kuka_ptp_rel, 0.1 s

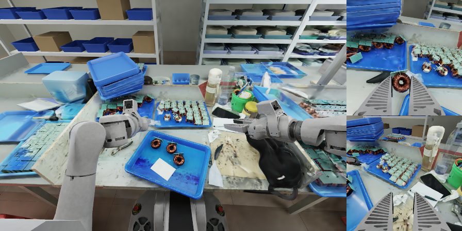R joints -110 -64 30 -133 64 -39 5, 351 -234 134, 69 42 -58, 52 -85 0, 53. L joints 77 5 0 -137 -49 76 44, 413 184 87, 77 -2 -64, 6 -99 10, 48. Base. Camera -108 27 580, 75 1 -66, 1 -100 0

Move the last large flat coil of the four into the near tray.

R: GRIP(54.1)
L: PTP_REL {A1 1.34, A2 1.75, A3 0.40, A4 -1.41, A5 -3.40, A6 -0.24, A7 1.73}
L: GRIP(3.2)
